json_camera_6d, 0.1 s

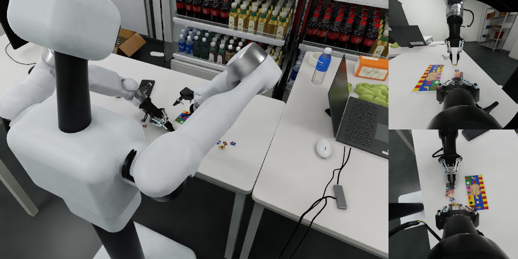R -22 26 1304, -20 56 81, 63 -55 54, 23. L -98 8 1353, 71 71 0, -58 58 -57, 8. Camera 978, 0 -70 -71
{"right": {"position": [-0.022, 0.026, 1.304], "rotation": [-0.747, -0.620, 0.239, 0.632, -0.553, 0.543], "gripper": 0.023}, "left": {"position": [-0.098, 0.008, 1.353], "rotation": [0.400, -0.403, -0.824, -0.583, 0.582, -0.567], "gripper": 0.008}}

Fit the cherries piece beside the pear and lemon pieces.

{"right": {"position": [-0.042, 0.032, 1.304], "rotation": [-0.743, -0.624, 0.244, 0.638, -0.549, 0.540], "gripper": 0.021}, "left": {"position": [-0.098, 0.008, 1.353], "rotation": [0.399, -0.402, -0.824, -0.583, 0.582, -0.567], "gripper": 0.008}}
